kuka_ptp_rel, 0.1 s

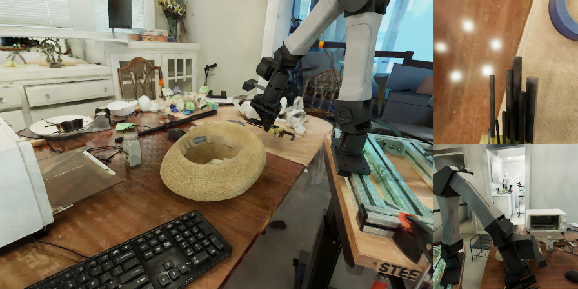R joints -39 100 51 -26 -9 -31, 234 -186 96, 30 -4 -95, -12 -99 1, 46. Camera 169 671 389, 27 -87 -41, -95 -32 5

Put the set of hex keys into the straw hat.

PTP_REL {A1 0.48, A2 -1.78, A3 0.10, A4 -1.26, A5 -2.43, A6 -2.52}
GRIP(1.5)
